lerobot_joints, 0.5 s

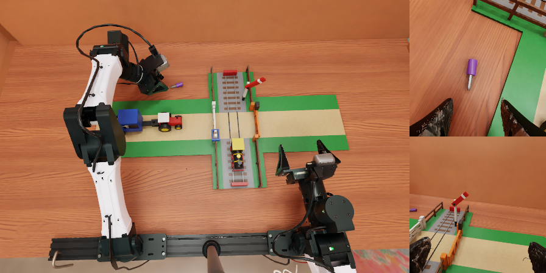R joints 7 2 0 -2 1 -2, 245 -226 183, 99 9 -5, 9 -99 5, 96. L joints 3 145 129 -63 39 64, 529 172 66, 17 -62 -76, -91 -39 11, 51. Camera 61 35 795, 34 -1 -94, -3 -100 0
{"right_j1.pos": 6.6, "right_j2.pos": 1.6, "right_j3.pos": 0.3, "right_j4.pos": -1.7, "right_j5.pos": 0.6, "right_j6.pos": -2.5, "right_grip.pos": 100, "left_j1.pos": 2.7, "left_j2.pos": 145.1, "left_j3.pos": 128.6, "left_j4.pos": -63.2, "left_j5.pos": 38.7, "left_j6.pos": 64.2, "left_grip.pos": 53}

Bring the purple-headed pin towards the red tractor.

{"right_j1.pos": 6.6, "right_j2.pos": 1.6, "right_j3.pos": 0.3, "right_j4.pos": -1.7, "right_j5.pos": 0.6, "right_j6.pos": -2.5, "right_grip.pos": 100, "left_j1.pos": 1.5, "left_j2.pos": 149.3, "left_j3.pos": 131.0, "left_j4.pos": -58.5, "left_j5.pos": 43.4, "left_j6.pos": 70.6, "left_grip.pos": 54}
